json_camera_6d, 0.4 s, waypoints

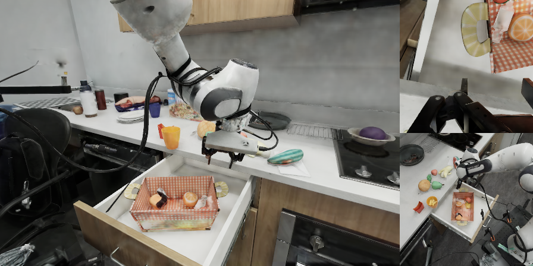R 67 106 671, -11 79 61, -98 -18 5, 69. Camera 556, -1 -93 -36
{"arm": {"position": [0.067, 0.106, 0.671], "rotation": [-0.146, 0.592, -0.792, -0.983, -0.177, 0.049], "gripper": 0.069}}

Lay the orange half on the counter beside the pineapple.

{"arm": {"position": [-0.023, 0.166, 0.666], "rotation": [0.348, 0.594, -0.725, -0.931, 0.129, -0.341], "gripper": 0.068}}
